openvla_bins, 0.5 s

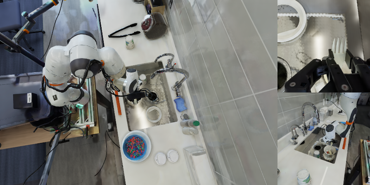R -29 86 1143, 7 71 70, -99 16 -7, 27. Camera 1244, 0 -25 -97

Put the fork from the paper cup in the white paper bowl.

128 131 141 128 128 128 1
